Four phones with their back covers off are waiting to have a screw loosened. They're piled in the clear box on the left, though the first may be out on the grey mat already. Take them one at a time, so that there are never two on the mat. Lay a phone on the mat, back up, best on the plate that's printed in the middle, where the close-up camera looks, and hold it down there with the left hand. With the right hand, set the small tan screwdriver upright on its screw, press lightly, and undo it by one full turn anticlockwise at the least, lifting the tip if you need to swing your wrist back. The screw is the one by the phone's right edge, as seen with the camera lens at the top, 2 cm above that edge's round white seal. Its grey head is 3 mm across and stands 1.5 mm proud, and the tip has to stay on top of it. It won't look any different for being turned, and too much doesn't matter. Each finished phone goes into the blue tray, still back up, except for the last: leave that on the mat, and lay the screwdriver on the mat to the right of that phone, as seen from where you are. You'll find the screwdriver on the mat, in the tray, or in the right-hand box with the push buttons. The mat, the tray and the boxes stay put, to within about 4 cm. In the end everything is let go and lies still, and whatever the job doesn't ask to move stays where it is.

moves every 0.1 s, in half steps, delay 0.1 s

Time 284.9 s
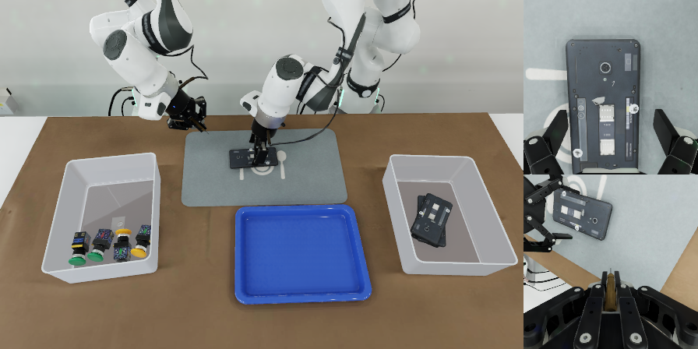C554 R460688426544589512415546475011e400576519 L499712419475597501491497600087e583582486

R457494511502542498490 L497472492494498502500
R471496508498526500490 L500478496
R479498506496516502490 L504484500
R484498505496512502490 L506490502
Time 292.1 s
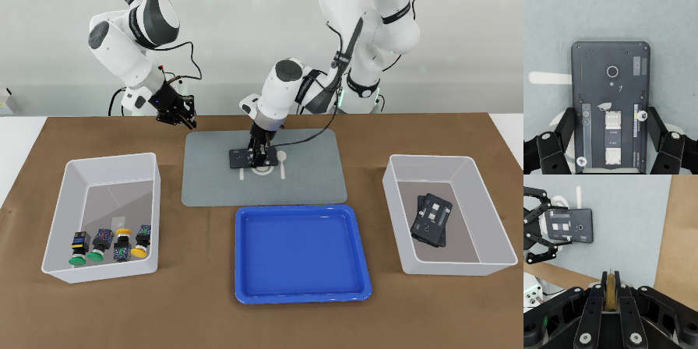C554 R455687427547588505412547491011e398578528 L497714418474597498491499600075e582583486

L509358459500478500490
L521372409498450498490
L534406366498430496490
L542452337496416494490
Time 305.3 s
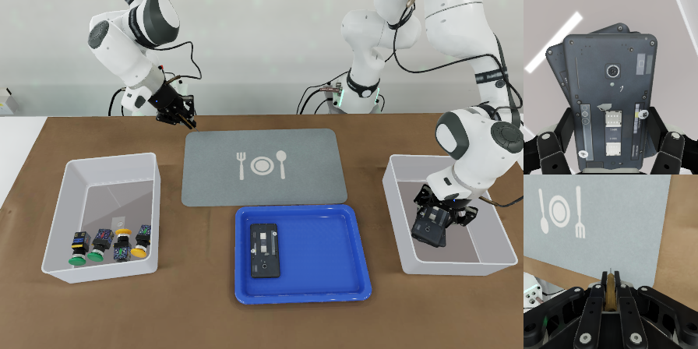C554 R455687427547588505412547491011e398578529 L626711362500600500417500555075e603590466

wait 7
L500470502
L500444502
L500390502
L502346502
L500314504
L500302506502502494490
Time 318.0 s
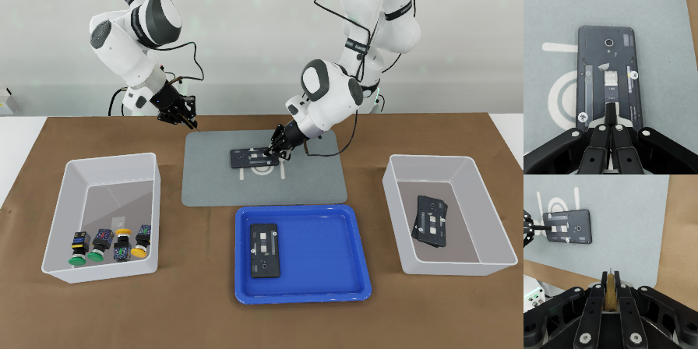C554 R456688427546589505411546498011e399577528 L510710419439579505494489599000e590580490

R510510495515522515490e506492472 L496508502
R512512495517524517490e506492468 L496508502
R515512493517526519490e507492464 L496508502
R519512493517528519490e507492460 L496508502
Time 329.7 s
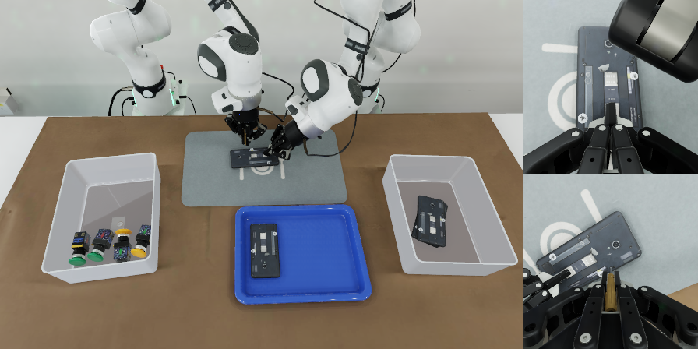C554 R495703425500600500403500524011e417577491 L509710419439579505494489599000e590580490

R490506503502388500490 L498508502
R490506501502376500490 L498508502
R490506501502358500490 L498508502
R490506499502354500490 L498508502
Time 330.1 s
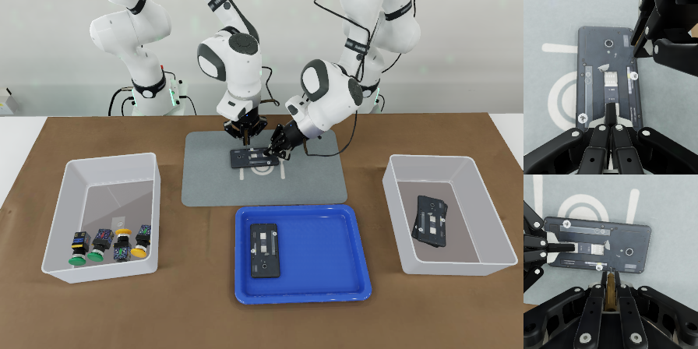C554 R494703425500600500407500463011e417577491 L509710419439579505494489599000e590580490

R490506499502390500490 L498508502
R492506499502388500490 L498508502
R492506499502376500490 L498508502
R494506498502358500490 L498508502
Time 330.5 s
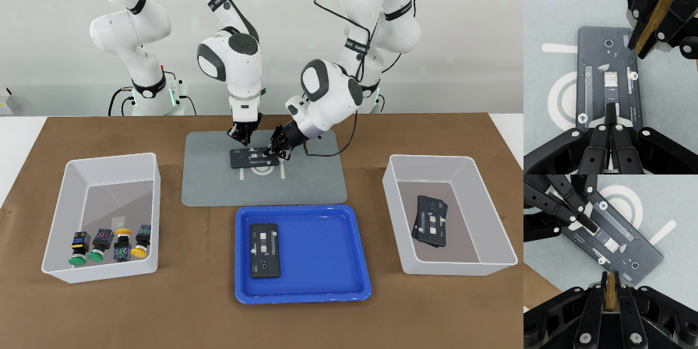C554 R494703425500600500446500416011e417577491 L509710419439579505494489599000e590580490

R494506498502348500490 L498508502
R494506498502350500490 L498508502
R496506500502388500490 L498508502
R496506500502388500490 L498508502
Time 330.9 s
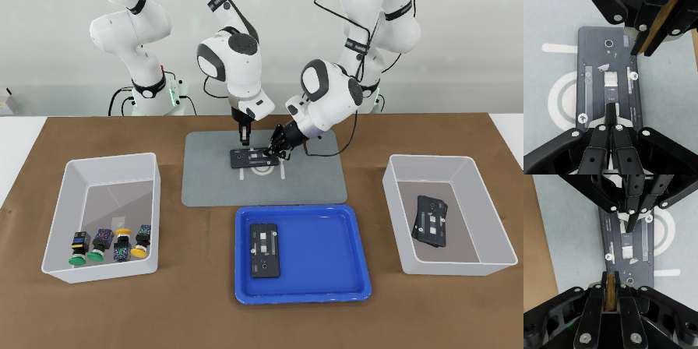C554 R494703424500600500515500401011e417577491 L509710419439579505494489599000e590580490

R496506500502422500490 L498508502
R496506500502448500490 L498508502
R496506500502476500490 L498508502
R496506500502488500490 L498508502
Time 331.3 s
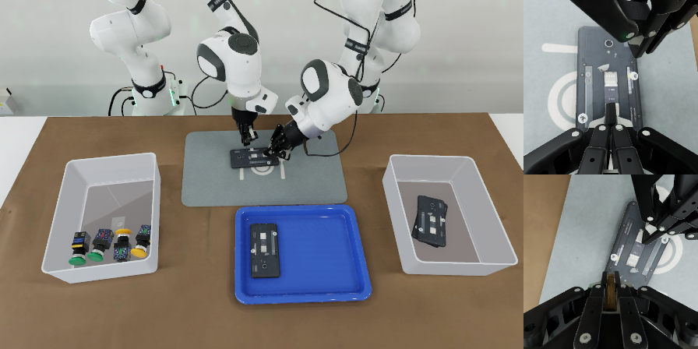C554 R494703424500600500544500410011e417577491 L509710419439579505494489599000e590580490

R496506500502492500490 L498508502
R496506500502494500490 L498508502
R496506500 L498508502
R496506500 L498508502
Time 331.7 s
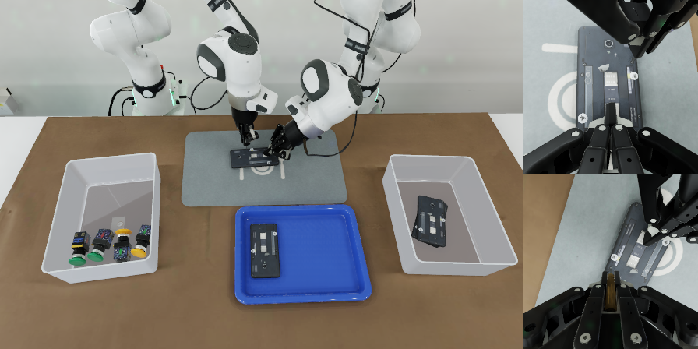C554 R494703424500600500546500411011e417577491 L509710419439579505494489599000e590580490

R496506500 L498508502
R496506500 L498508502
R496506500 L498508502
R496506500 L498508502
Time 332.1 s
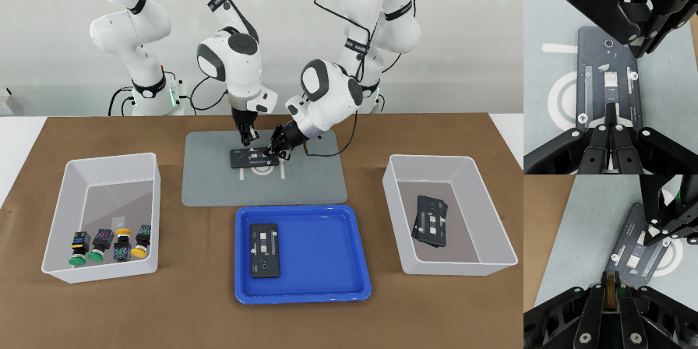C554 R494703424500600500547500412011e417577491 L509710419439579505494489599000e590580490

R496506500 L498508502
R498502500 L498506502
R500500500 L498502502
R500496500
R500494500
R500492500
R500488500
R500488500
R500488500
R500488500
R500488500
R500488500
R500488500
R500490500
R504490500
R508490501
R508490501
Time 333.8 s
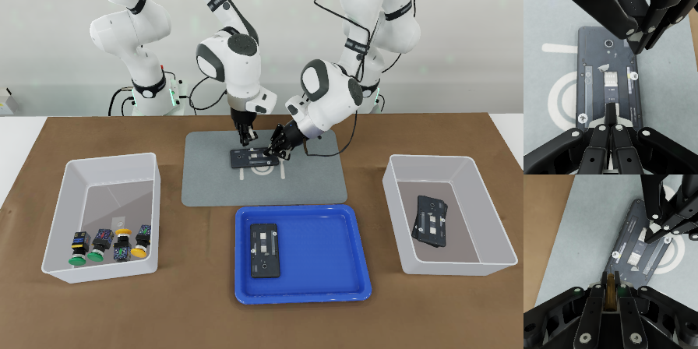C554 R493703424499600501546502411011e417577491 L509710419439579505494489599000e590580490

R506492502
R504496504
R502498504
R502498504
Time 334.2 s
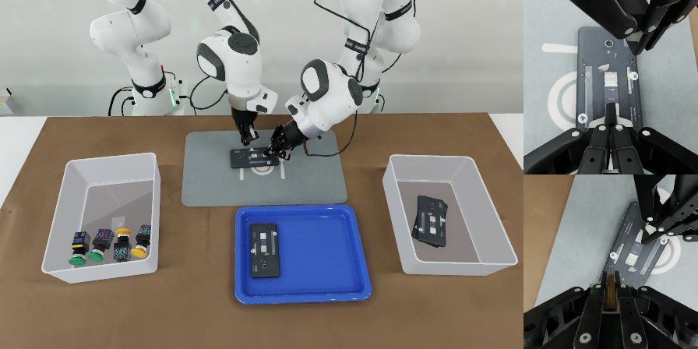C554 R494702423499600501546501411011e417577491 L509710419439579505494489599000e590580490

R502498504
hold
hold
hold
hold
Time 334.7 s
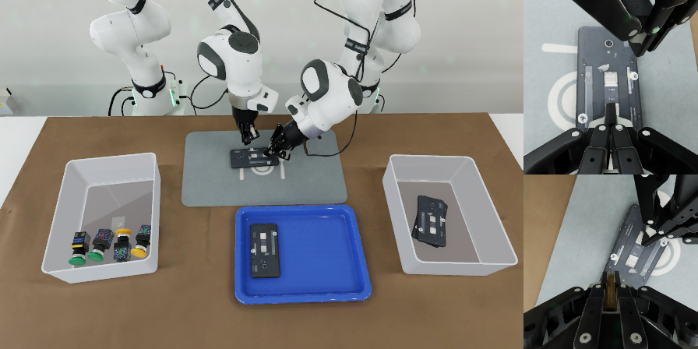C554 R494702424500600501547501412011e416577491 L509710419439579505494489599000e590580490

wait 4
R496502502500546500490
R496504502500592502490
R496504502500630502490
R496504502500640502490
R498504500500606502490
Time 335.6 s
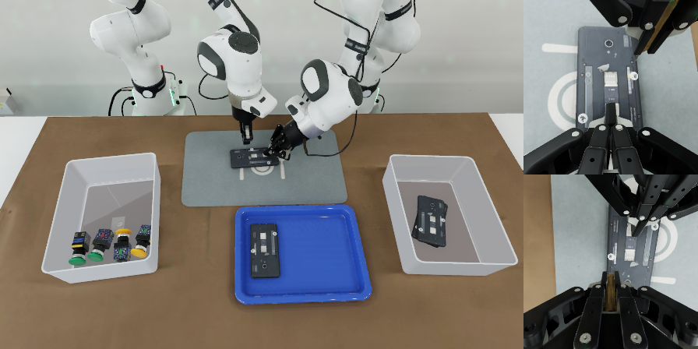C554 R494702424500600502496502400011e416577492 L509710419439579505494489599000e590580490

R498504500500610502490
R498502500500622502490
R498502500498642502490
R498502500498646502490
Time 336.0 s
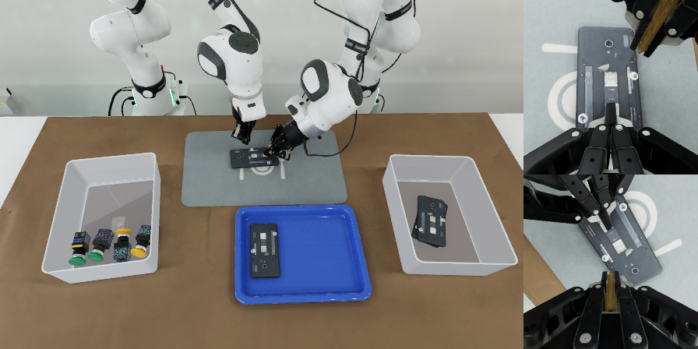C554 R494702425500600502448502415011e416577492 L509710419439579505494489599000e590580490

R498502498498610502490
R498502498498612502490
R496502496498624502490
R498502496498642502490
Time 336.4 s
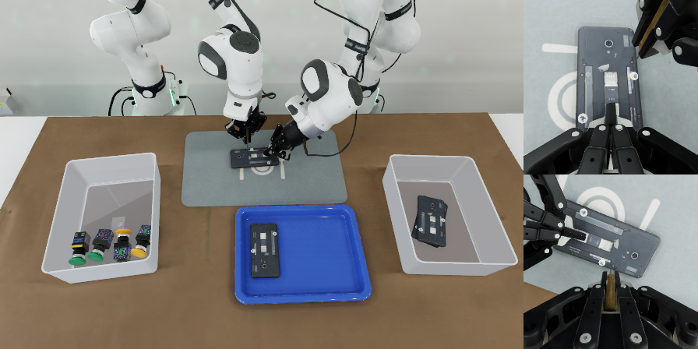C554 R495702425500600502405500470011e417577492 L509710419439579505494489599000e590580490

R498502496498646502490
R498502496498608502490
R496502494498612502490
R496502494498622502490
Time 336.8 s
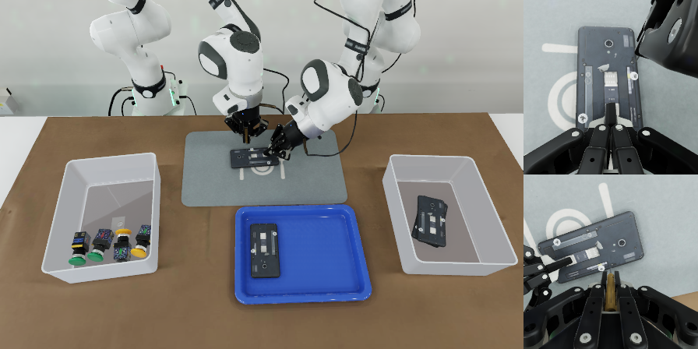C554 R495702426500600501404500527011e417577492 L509710419439579505494489599000e590580490

R497502492498642502490
R498502494498646502490
R498502494498608502490
R499502492498612502490
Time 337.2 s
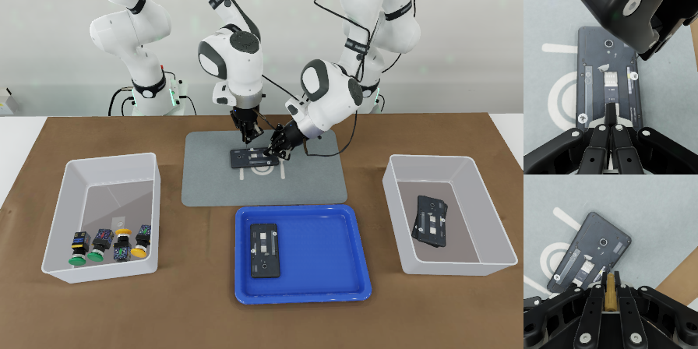C554 R495702425500600501448499585011e417577492 L509710419439579505494489599000e590580490

R497502492498622502490
R497502492498596502490
R499502492498560500490
R499502492498528500490
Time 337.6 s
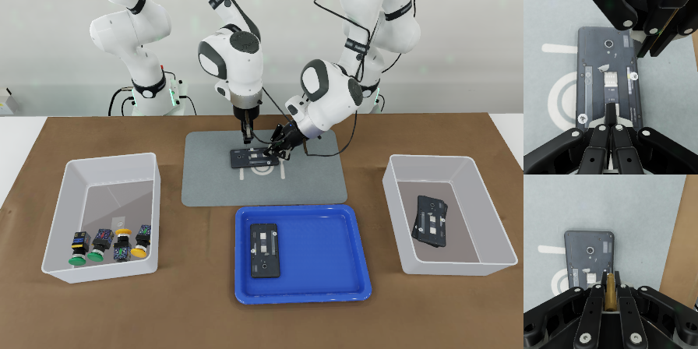C554 R495702425499600501493499600011e417577492 L509710419439579505494489599000e590580490

R499502492498512500490
R498502494498508500490
R500502494
R500502496
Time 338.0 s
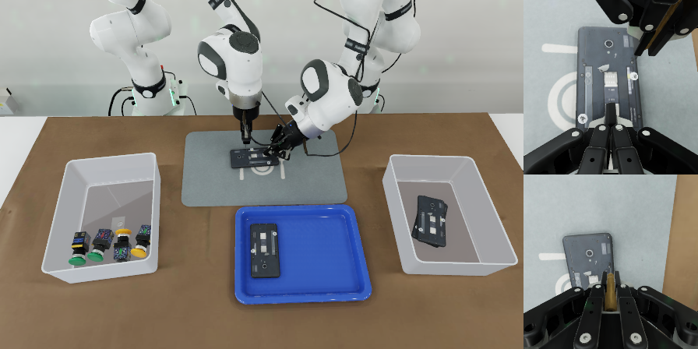C554 R495702425499600501498499600011e417577492 L509710419439579505494489599000e590580490

R500502496
R502502496
R502502496
R502502496
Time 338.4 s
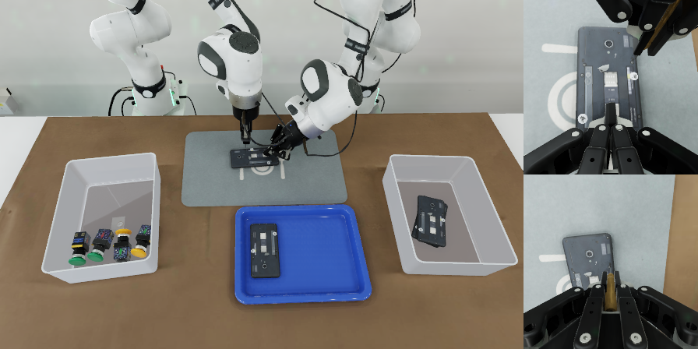C554 R495702425499600501499499600011e417577492 L509710419439579505494489599000e590580490

R500502496
R500502496
R498504498
R498504498
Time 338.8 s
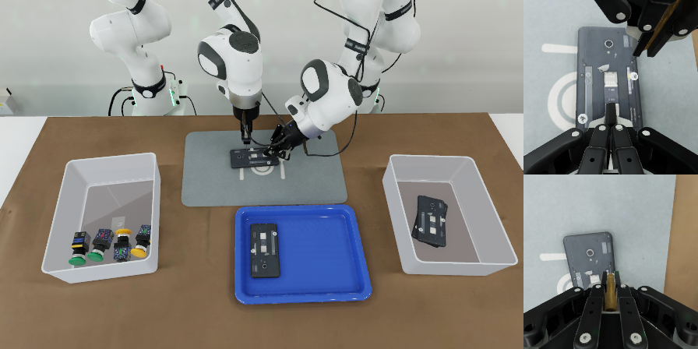C554 R495702424500600501499499600011e417577492 L509710419439579505494489599000e590580490

R498504498
hold
R498504498
R500504498
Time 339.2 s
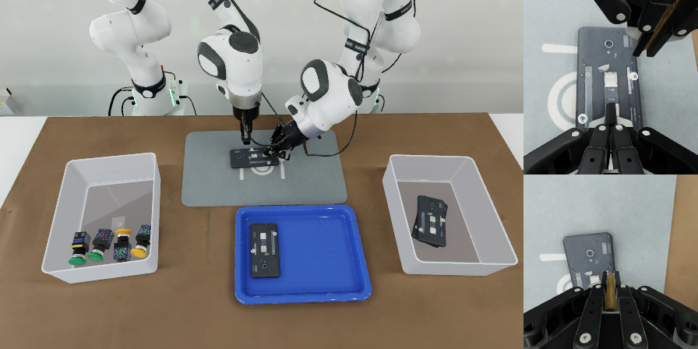C554 R495702424500600500499500600011e417577492 L509710419439579505494489599000e590580490

R500504498
hold
hold
hold
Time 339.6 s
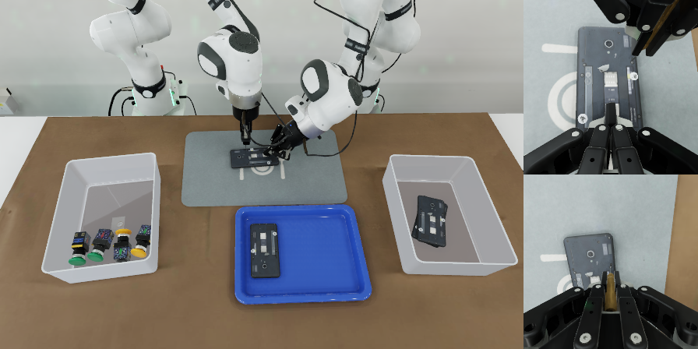C554 R495702424500600500499500600011e417577492 L509710419439579505494489599000e590580490

hold
hold
hold
hold
hold
R502502498
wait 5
R502500500
R502502500
R500502500
hold
hold
hold
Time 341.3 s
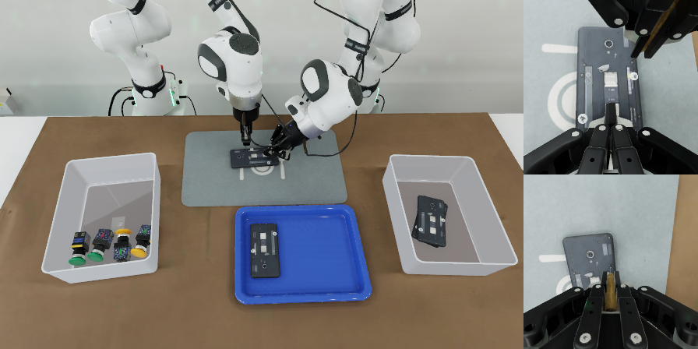C554 R495703424500600500499500600011e417577491 L509710419439579505494489599000e590580490

hold
R500502500
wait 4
L500506500
L500508500
R498504502 L500508500
R498504502 L500508500
R498504502 L500508500
R496504504 L500508500
R496506504 L500508500
R496506504 L500508500
R496506504 L500508500
R496506504 L500508500
R496506504 L500508500
R496506504 L500508500
R496506504 L500508500
R496506504 L500508500
R496506504 L500508500
R496506504 L500508500
R496506504 L500508500
R496506504 L500508500
R496506504 L500508500
R496506504 L500508500
R496506504 L500508500
R494506506502454500490 L500508500
R493506508502408500490 L500508500
R493506508502368500490 L500508500
R491506507502356500490 L500508500
R492506505502390500490 L500508500
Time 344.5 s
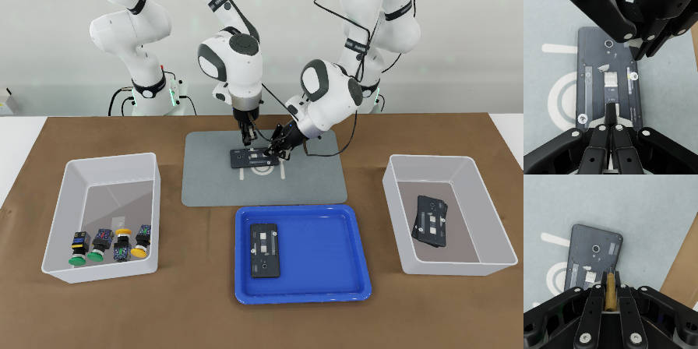C554 R495703425500600500450500587011e417577491 L509710419439579505494489599000e590580490

R492506505502386500490 L500508500
R492506505502376500490 L500508500
R490506505502356500490 L500508500
R490506503502354498490 L500508500
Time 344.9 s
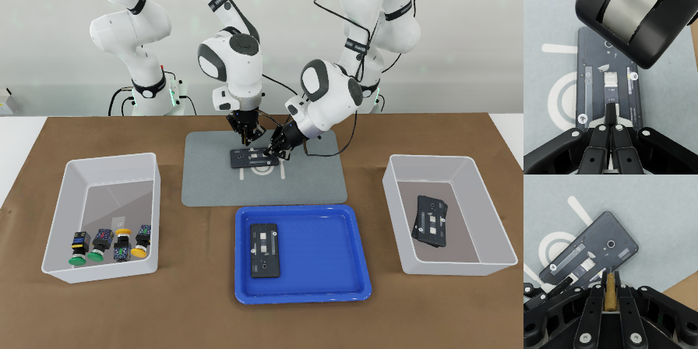C554 R495703425500600500409500542011e417577491 L509710419439579505494489599000e590580490

R490506503502390500490 L500508500
R490506501502388500490 L500508500
R490506501502376498490 L500508500
R490506501502356498490 L500508500
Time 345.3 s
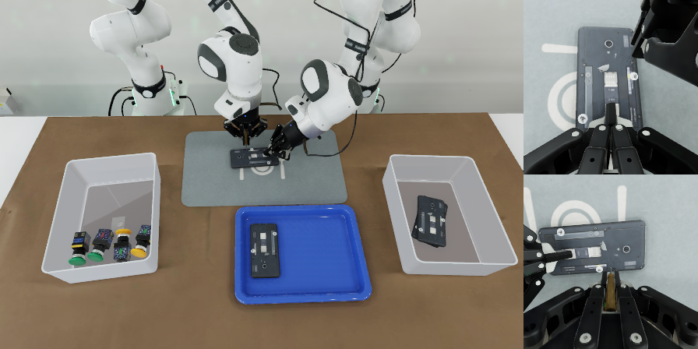C554 R494703425500600501402500481011e417577491 L509710419439579505494489599000e590580490

R490506499502352498490 L500508500
R492506499502390498490 L500508500
R492506499502386498490 L500508500
R494504502502376500490 L500508500
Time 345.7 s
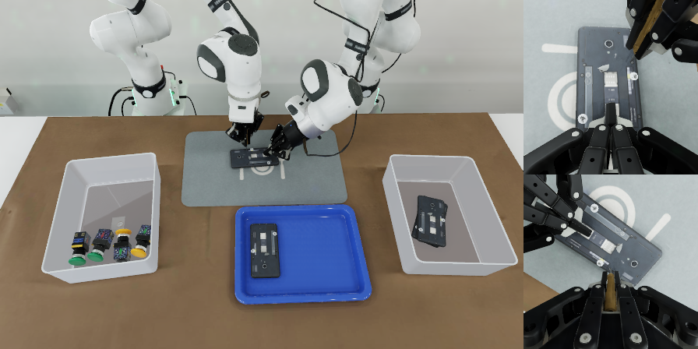C554 R494704424500600501432501426011e417577491 L509710419439579505494489599000e590580490

R494504502502356500490 L500508500
R496504502502348500490 L500508500
R496504504502350500490 L500508500
R498504504502388500490 L500508500
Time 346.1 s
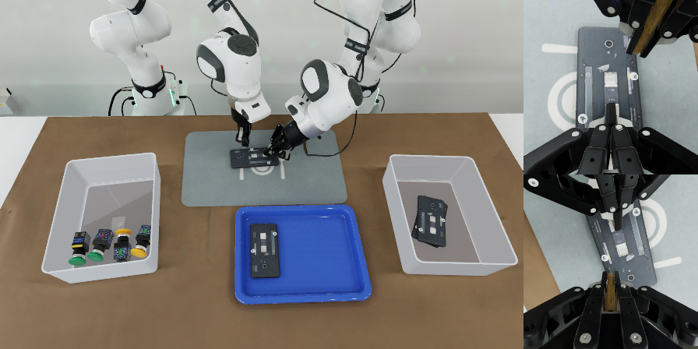C554 R494704424500600501499501400011e417577491 L509710419439579505494489599000e590580490

R498504504502386500490 L500508500
R498504504502422500490 L500508500
R498504504502448502490 L500508500
R498504506502476502490 L500508500
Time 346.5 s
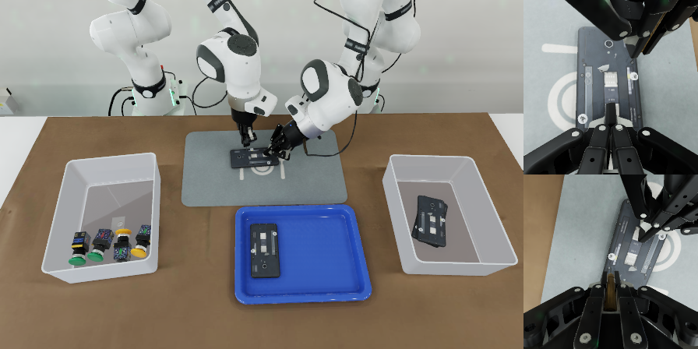C554 R494704423500600500541500409011e417577491 L509710419439579505494489599000e590580490

R498504506502486502490 L500508500
R498504506504490502490 L500508502
R498504506504492502490 L500508500
R498504506504496502490 L500508500
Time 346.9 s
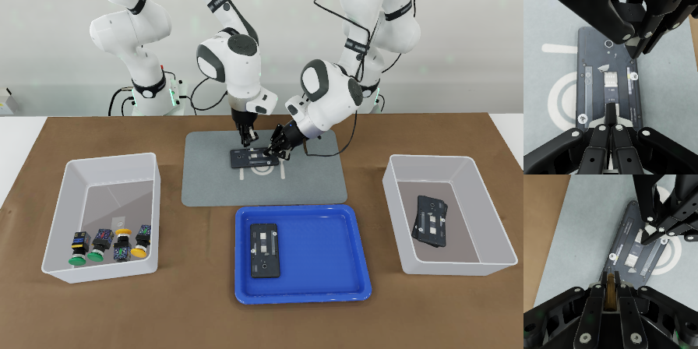C554 R494704423500600500546500411011e417577491 L509710419439579505494489599000e590580490

R498504506 L500508500
R498504506 L500508500
R498504506 L500508500
R498504506 L500508500
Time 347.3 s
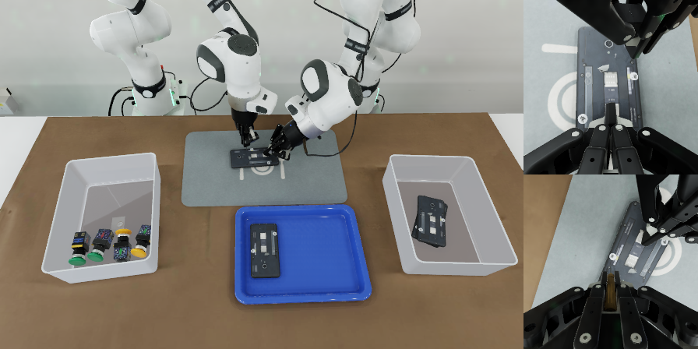C554 R494704423500600500547500412011e417577491 L509710419439579505494489599000e590580490

R498504506 L500508500
R498504506 L500508500
R500502502 L500506500
R500500500 L500502502
R500496500
R500494500
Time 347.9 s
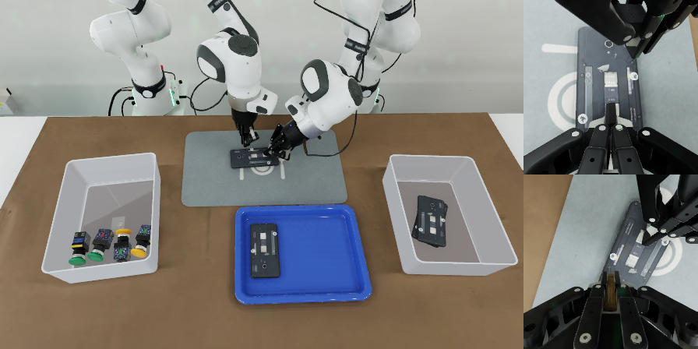C554 R494704423499600501547501412011e417577491 L509710419439579505494489599000e590580490

R500490500
R500488500
R500488500
R502488498
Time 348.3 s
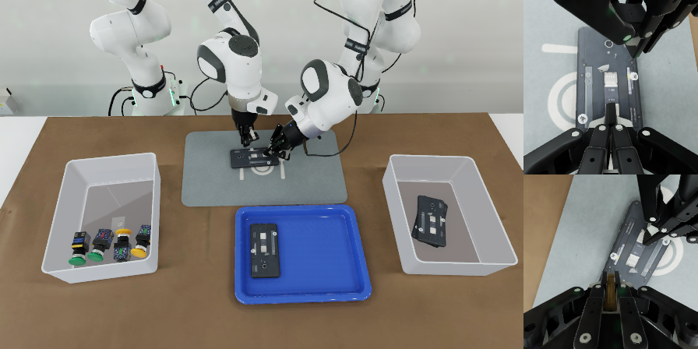C554 R493704423499600501547502412011e417577490 L509710419439579505494489599000e590580490

R502488498
R504488498
R504488496
R506488496
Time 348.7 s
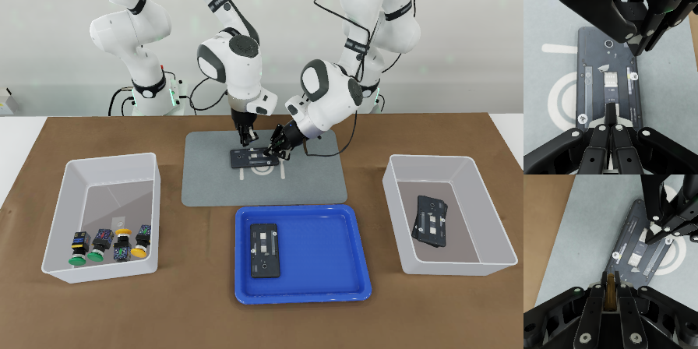C554 R493704424498600502547503412011e417577490 L509710419439579505494489599000e590580490

R508488495
R508490497
R506492498
R502496500
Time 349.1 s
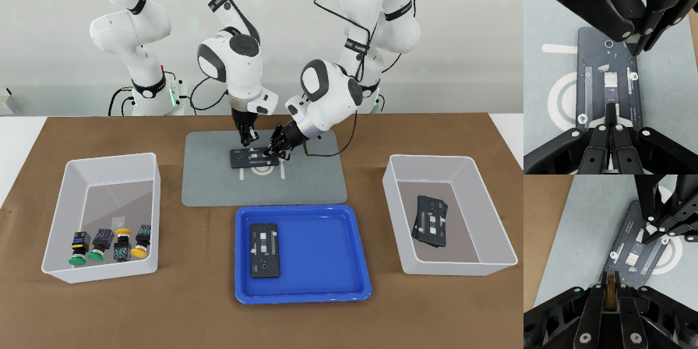C554 R494703423498600502547502412011e417577490 L509710419439579505494489599000e590580490

hold
hold
hold
hold
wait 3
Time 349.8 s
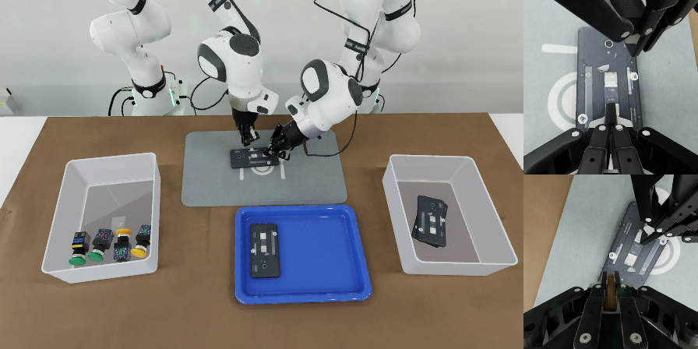C554 R494702423499600502546502411011e417577490 L509710419439579505494489599000e590580490

R498486502500506498490
R496474504502510496490
R488472505513542493490
R479472506519574489490
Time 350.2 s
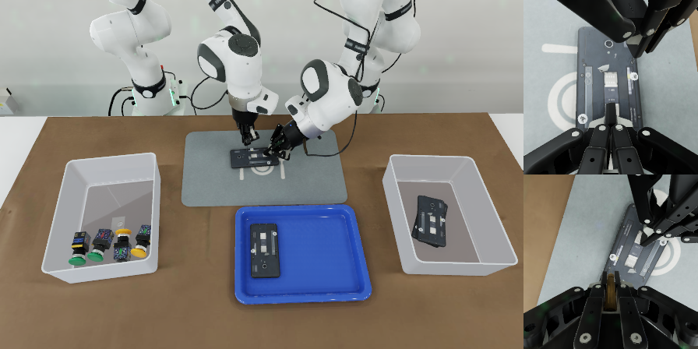C554 R494701424501600505541504409011e416577491 L509710419439579505494489599000e590580490

R471476508525598486490
R465482507529612486490
R457488513531618486490
R453490517533620486490
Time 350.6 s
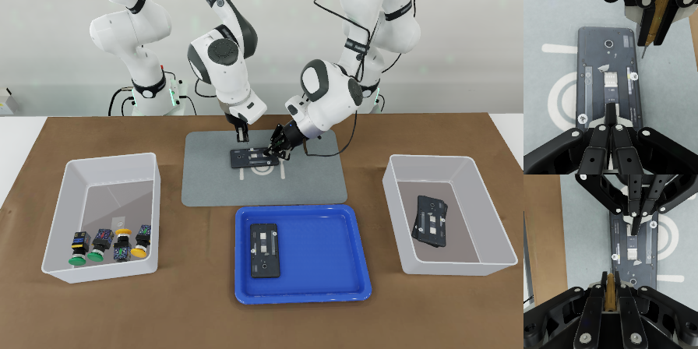C554 R493699425516597517491519402011e414576493 L509710419439579505494489599000e590580490

R450492522533620486490
R450490524531620486490
R450492524529622488490
R448492526529622490490
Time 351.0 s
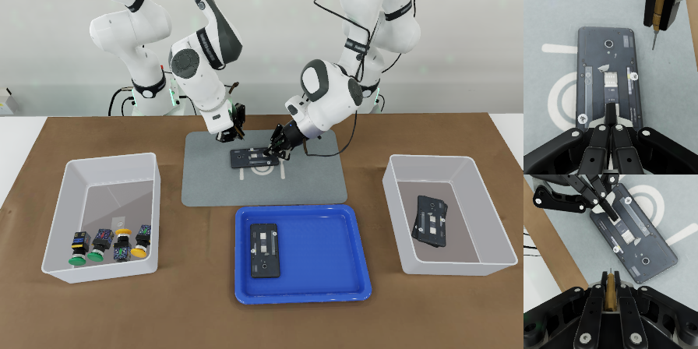C554 R489698428537590522441541431011e410575498 L509710419439579505494489599000e590580490

R450494526527614492490
R450494526525606492490
R456494521516582495490
R463494517510560497490
